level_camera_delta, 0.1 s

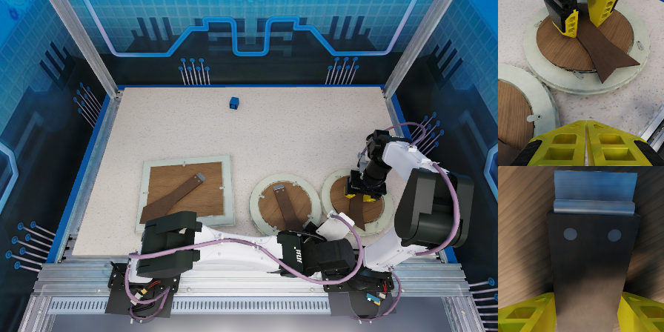R 349 802 348, -5 99 -12, 97 2 -22, 40. L 219 727 213, 55 60 57, 71 1 -70, 0. Camera 844, 0 87 50, 100 0 0

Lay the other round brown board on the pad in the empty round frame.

R503495502503500497460 L500500500500500500500
